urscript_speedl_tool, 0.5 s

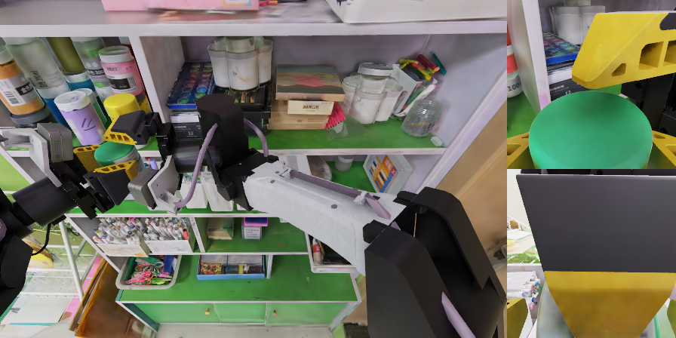R -220 256 292, -100 1 -9, -1 -100 1, 94. L -226 254 291, 60 1 80, 80 -4 -60, 58. Camera 617, 0 69 73, 100 1 0

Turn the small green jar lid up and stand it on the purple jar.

speedl(in_tool([-0.001, 0.000, 0.001, 0.01, 0.01, -0.01]), a=5) # right
rq_move(147) # right
speedl(in_tool([0.000, 0.000, 0.000, 0.00, 0.00, 0.00]), a=5) # left
rq_move(129) # left
